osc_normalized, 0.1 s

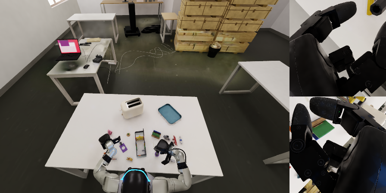R 227 -159 118, 0 2 -100, 35 94 2, 7, tips 6 80 127, 5 93 124, -40 44 61. L 300 270 77, 1 1 -100, -85 -53 -1, 42, tips -4 -61 132, -5 -111 135, -41 -42 56. Camera -64 -54 1088, 67 3 -74, 4 -100 0

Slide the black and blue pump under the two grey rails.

[0.000, 0.000, 0.000, 0.000, 0.000, 0.000, 0.73, 0.000, 0.000, 0.000, 0.000, 0.000, 0.000, 0.000, 0.000, 0.000, 0.000, 0.001, -0.022, -0.001, 0.000, 0.005, 0.19, 0.000, 0.000, 0.000, 0.000, 0.000, 0.000, 0.000, 0.000, 0.000]
